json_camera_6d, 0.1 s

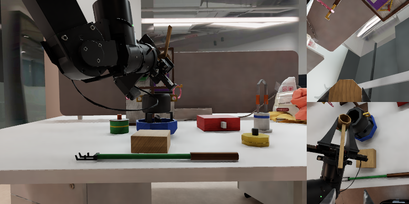R 84 -203 320, -28 69 66, 86 49 -14, 29. L 21 -107 481, 45 -17 88, -63 -76 17, 30. Camera 118, -2 -100 -3
{"right": {"position": [0.084, -0.203, 0.320], "rotation": [0.420, -0.534, 0.734, 0.862, 0.487, -0.139], "gripper": 0.029}, "left": {"position": [0.021, -0.107, 0.481], "rotation": [-0.637, 0.629, 0.445, -0.628, -0.759, 0.172], "gripper": 0.030}}

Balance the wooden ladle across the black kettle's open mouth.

{"right": {"position": [0.084, -0.203, 0.320], "rotation": [0.420, -0.534, 0.734, 0.862, 0.487, -0.139], "gripper": 0.028}, "left": {"position": [0.028, -0.118, 0.476], "rotation": [-0.562, 0.702, 0.438, -0.723, -0.674, 0.152], "gripper": 0.019}}
